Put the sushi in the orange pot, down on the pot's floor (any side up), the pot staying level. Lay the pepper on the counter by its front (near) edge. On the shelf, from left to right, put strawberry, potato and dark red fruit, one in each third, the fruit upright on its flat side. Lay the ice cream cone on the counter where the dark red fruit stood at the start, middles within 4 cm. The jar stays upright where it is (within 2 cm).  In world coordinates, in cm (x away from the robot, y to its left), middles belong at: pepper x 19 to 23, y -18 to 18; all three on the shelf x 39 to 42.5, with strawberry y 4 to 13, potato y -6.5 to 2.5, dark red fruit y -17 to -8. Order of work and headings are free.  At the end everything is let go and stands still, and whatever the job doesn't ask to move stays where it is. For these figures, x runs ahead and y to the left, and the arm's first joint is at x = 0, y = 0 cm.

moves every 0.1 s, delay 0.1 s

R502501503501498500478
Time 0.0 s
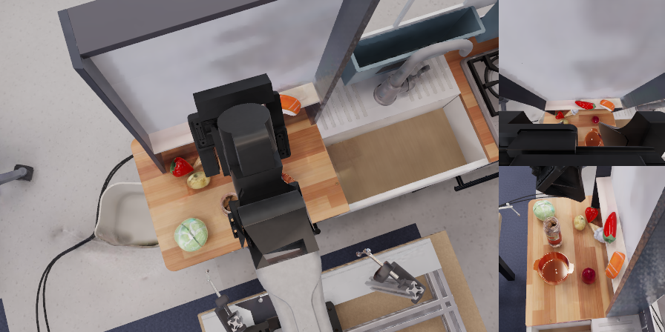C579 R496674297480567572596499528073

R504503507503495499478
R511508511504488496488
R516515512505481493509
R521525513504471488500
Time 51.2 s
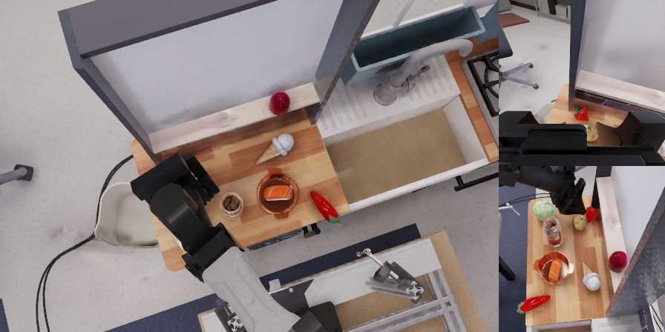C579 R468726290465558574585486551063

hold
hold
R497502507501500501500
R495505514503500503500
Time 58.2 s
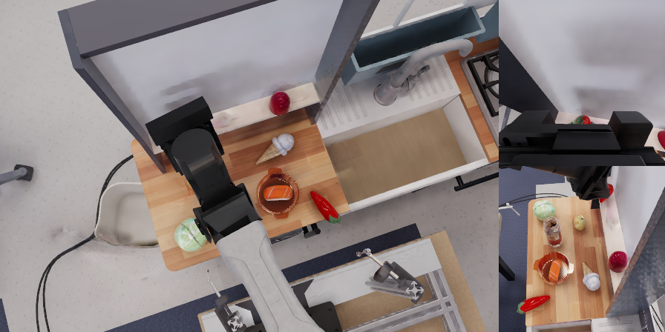C579 R472702306460551576588500547034

R501503502
R501503502
R502504501
R501504500
R501503500
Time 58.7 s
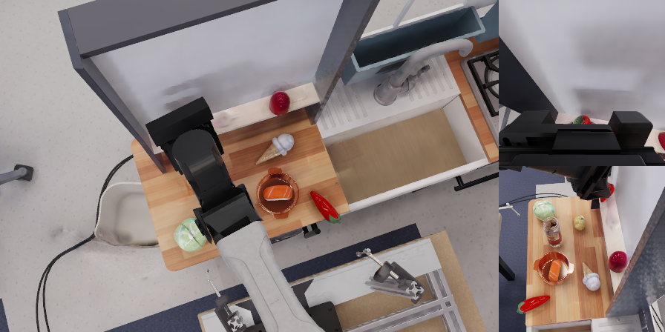C579 R471702306460550577588500547034

hold
hold
hold
hold
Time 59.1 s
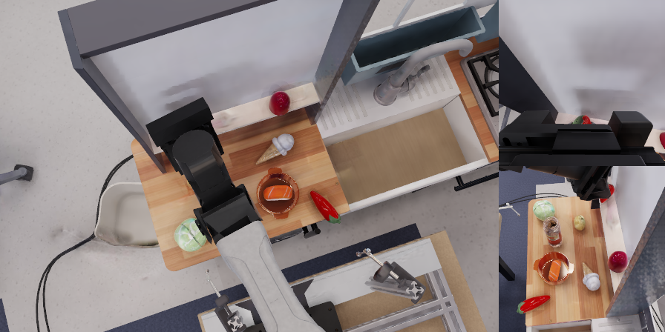C579 R471702306459550577588500547034

R501501499500500499522
R501500499500501499522
R501500499500501499521
R501499499
R505496493498502499500
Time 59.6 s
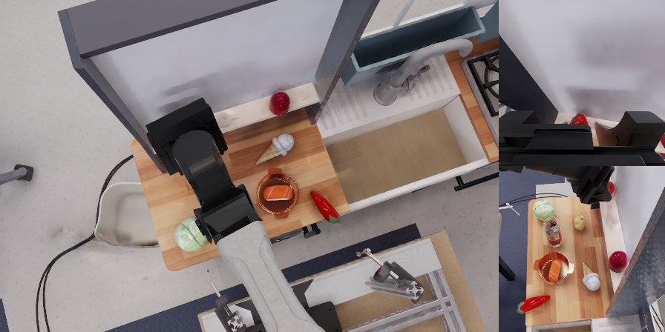C579 R471703306459550577588500547057

R509493488497503497500
R514494478497512497500
R517493471498521498500
R514507465499531498500
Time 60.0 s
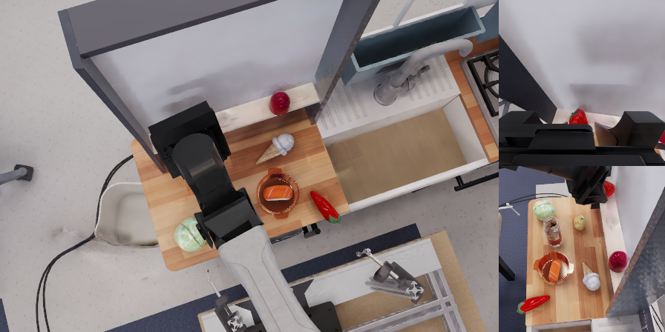C579 R473702303464552578591499542056

R515525464498538497500
R515541467497545496500
R517546470497549495500
R516543475499549494500
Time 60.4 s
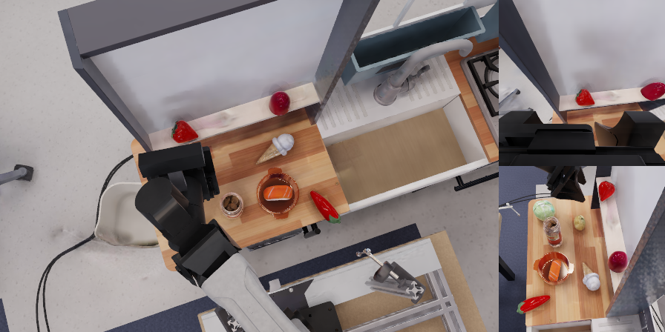C579 R472709291490554583599498514056

R517537476501547494500
R511521484506541499500
R505512489509536502500
R501506493509528505500
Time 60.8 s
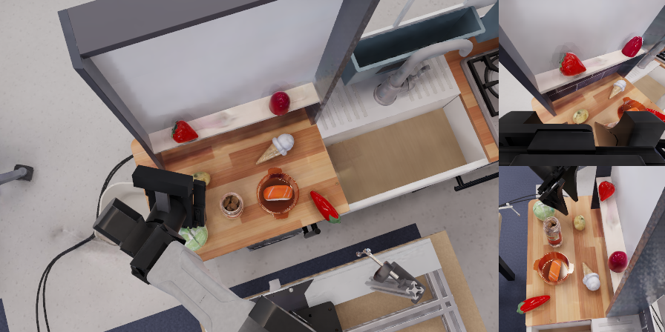C579 R473723284524558578597489478056

R498503496509521506500
R497500499508514506500
R496500501507510506500
R495497503505506504500
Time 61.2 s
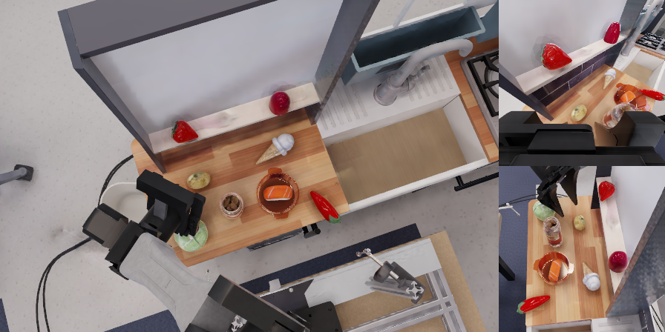C579 R473728282541554574589496454056

R495495503504503503500
R495493503503501502500
R495493502503500501500
R495493502
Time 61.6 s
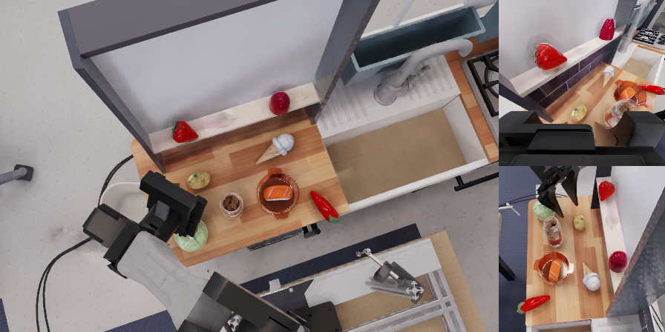C579 R473729282542554573587499451056

R495493502
R496494502
R497495501
R499498500
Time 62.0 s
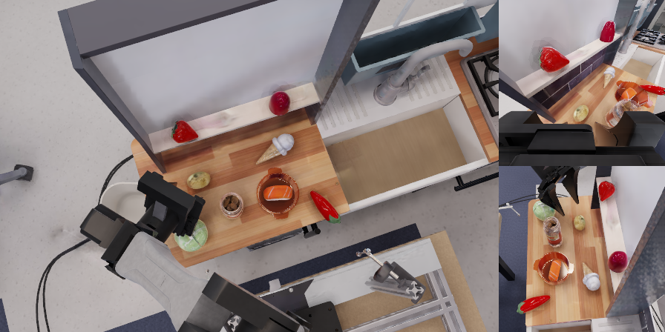C579 R472728283542553574587501451056

hold
hold
hold
hold
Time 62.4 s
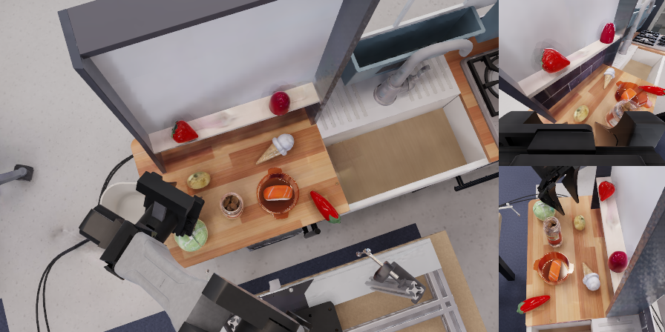C579 R472727283542552574587501451056

R500505508502501502505
R500510516504502505505
R504517522504502504500
R510523524503501502500
R515526520500500498500
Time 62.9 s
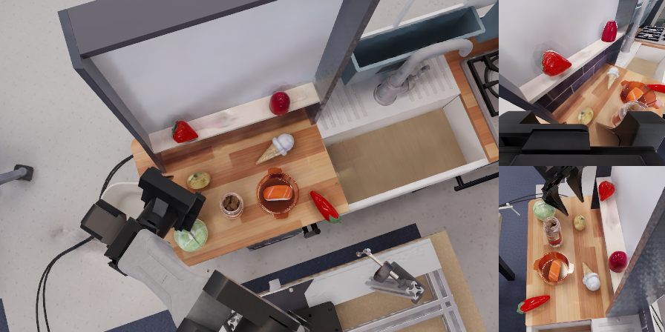C579 R471729286540551576586506450060

R514524517499499497500
R509517511498498496500
R507512506497497496500
R505509501497497496500
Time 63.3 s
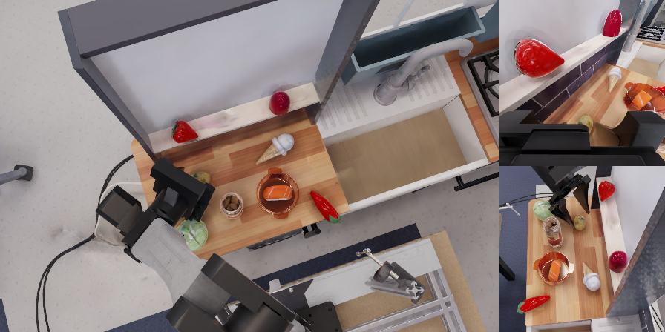C579 R475734291542551575586504449060

R506508500497498497500
R507508499497499498500
R507508498497500498500
R507508498497500498500
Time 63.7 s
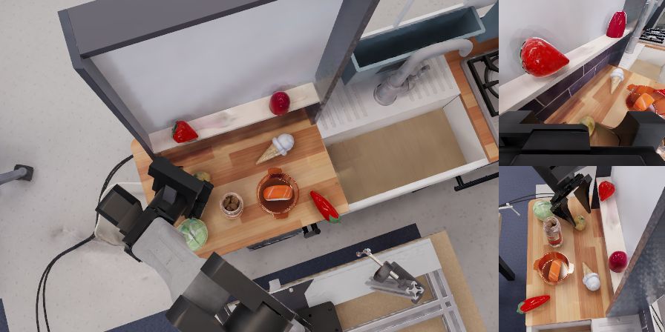C579 R474734292541550576587503451060

R507509498497500498500
R506508498497500498500
R504506498
R500503499
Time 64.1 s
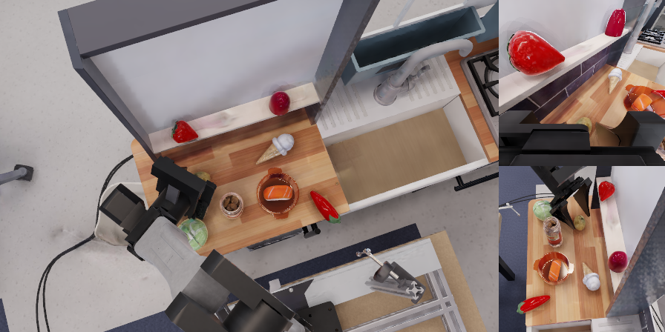C579 R476736291543550575587500450060

R498501500
hold
hold
hold
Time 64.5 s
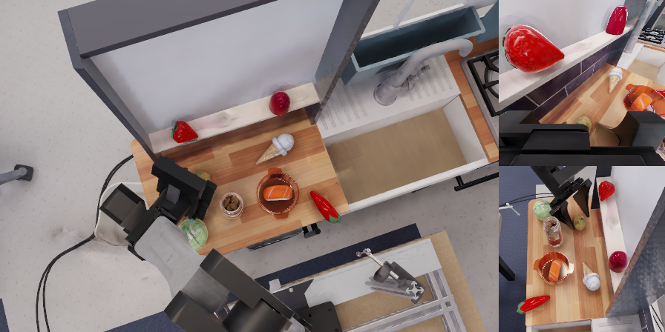C579 R476736291542551575587500451060

R499500500501500501460
R500500500501500501460
R500500500501500501460
R500499500500500500467
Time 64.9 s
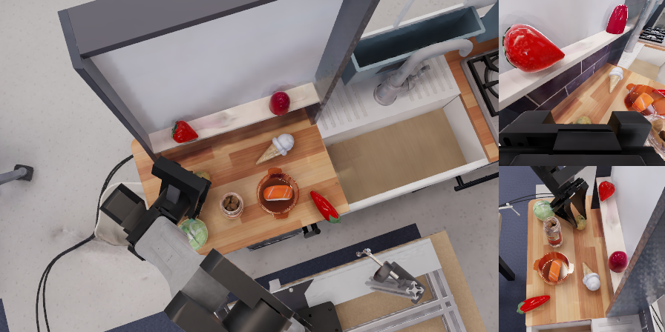C579 R476736291542551575587500451033

R501499499500500500468
R501500499500500500468
R500494500500499500490
R498489501500497501490
R496474504501493502490
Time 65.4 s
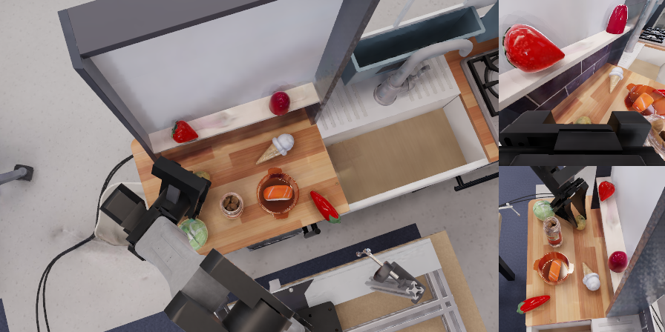C579 R476736291542551575587500451033

R493459507502490503490
R496441510503484504490
R500432510503479503490
R515432507502473500490
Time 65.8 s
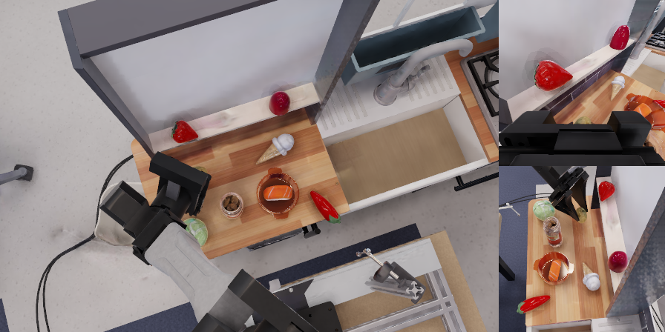C579 R476725293533552579592503460033

R525436505501469497490
R529446511501465495490
R526453518501462494490
R517463529501461493490
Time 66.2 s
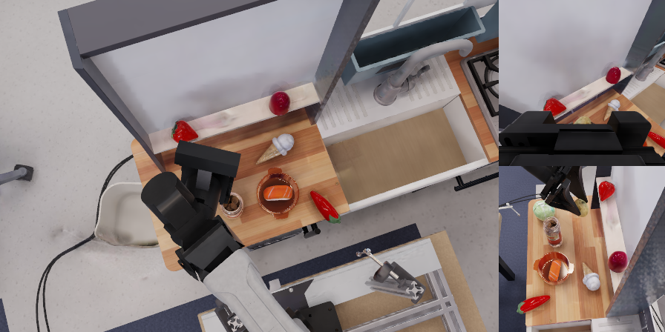C579 R486705296512550586598507482033

R509471535501461492490
R500477534502464494490
R495477533503469496490
R493482525504475497490
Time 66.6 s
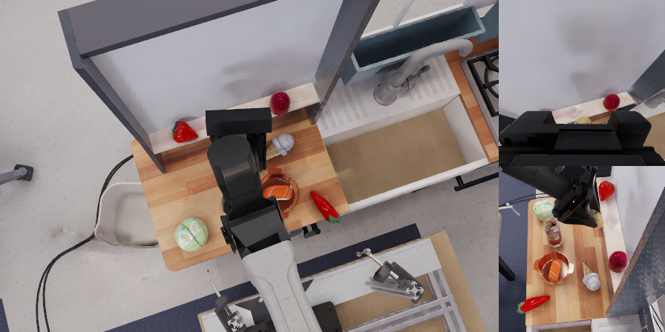C579 R495699305493552585600502506033

R493484519503481498490
R494489511502486499490
R495493507502491499490
R496494504501494499490
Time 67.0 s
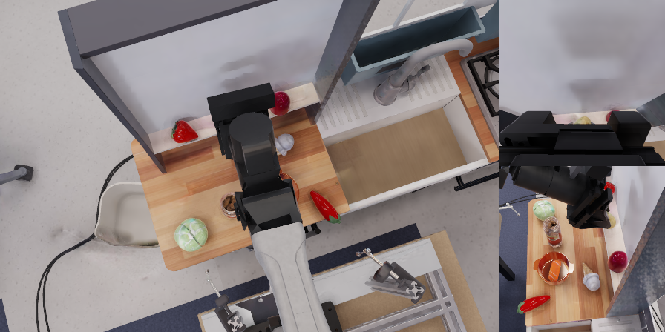C579 R495698311477553582597501526033

R497494504501497499490
R499493504
R500491504
R500491504
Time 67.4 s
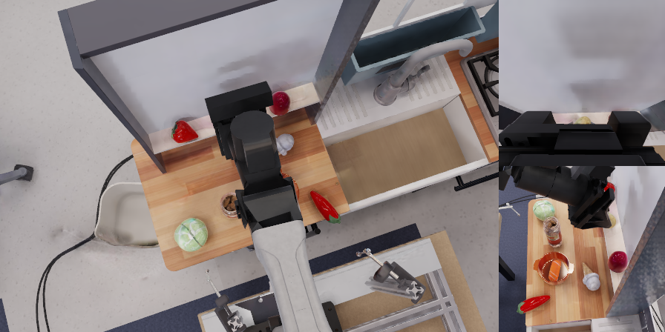C579 R494698311475553581596500530033

R500491504
R500492503
R500496501
hold
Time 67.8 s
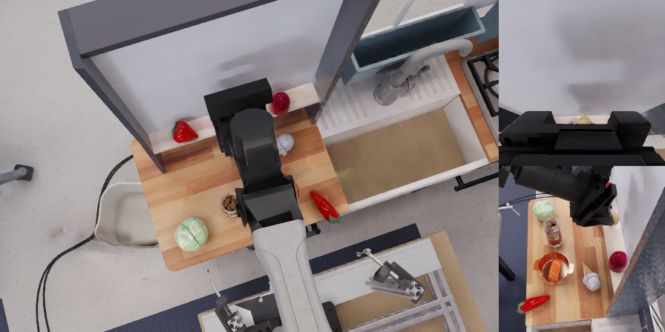C579 R494696312474551582595500530033

R501502499
R501502499
hold
hold
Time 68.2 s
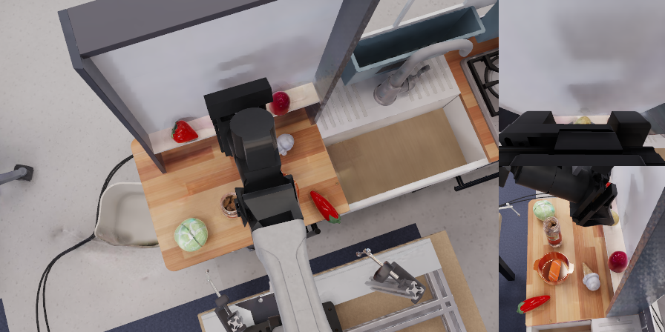C579 R494696312475552581595500530033

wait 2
R499506503501500501490
R498512506502500501490
R497518508
R496523508
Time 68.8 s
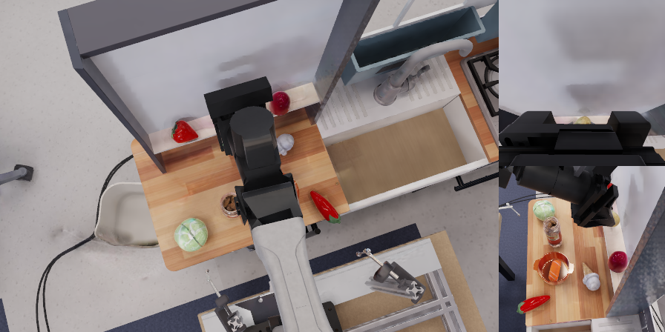C579 R494697313475552581595500530033

R497519506501500500490
R498512505
R498504503
R498502502
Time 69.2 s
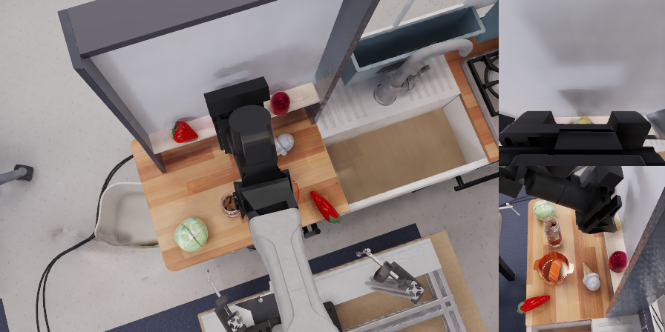C579 R494702315475553581595500530033

R499503501
R499504500
R499505499
R499505499
